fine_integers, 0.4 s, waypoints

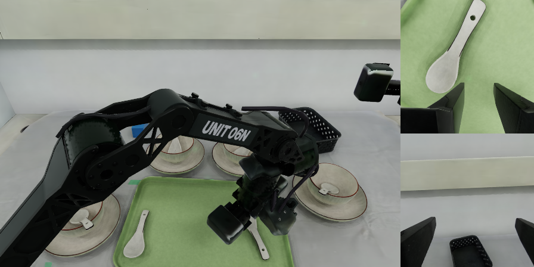R 382 -329 353, 100 -3 -2, -3 -100 -4, 83. L 256 -56 67, 15 11 -98, -71 71 -3, 30. Camera -104 24 552, 81 1 -59, 2 -100 0
38161,-32914,35307,-22375,820,-21984,8280,25563,-5611,6739,-11366,27322,634,3002

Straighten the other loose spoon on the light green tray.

38160,-32917,35301,-22378,822,-21982,8280,22278,-10673,7233,-4132,28593,386,3182
